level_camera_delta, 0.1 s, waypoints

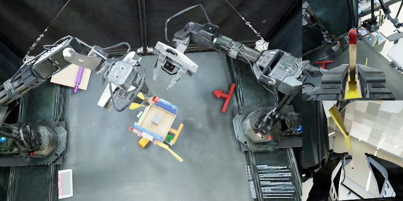R 26 610 265, -47 -2 -88, 85 25 -46, 41. L -15 538 184, 75 56 -35, -49 11 -87, 11. Camera 981, -1 95 32, 100 1 0

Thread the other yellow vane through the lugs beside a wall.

R493494486495501501501 L511475493504507489489
